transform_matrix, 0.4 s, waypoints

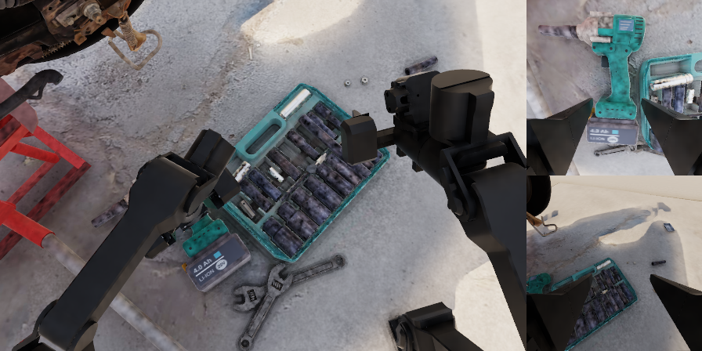R 350 -310 284, 75 1 -66, 0 -100 -2, 86. L 310 30 122, 10 9 -99, 39 -92 -5, 70. Camera 136 -62 850, 28 -7 -96, -27 -96 0
right matrix: 0.660 0.001 0.752 0.350 -0.015 -1.000 0.015 -0.310 0.751 -0.021 -0.660 0.284; gripper: 0.086
left matrix: 0.915 0.391 0.100 0.310 0.382 -0.919 0.095 0.030 0.129 -0.049 -0.991 0.122; gripper: 0.070

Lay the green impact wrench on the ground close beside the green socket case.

done
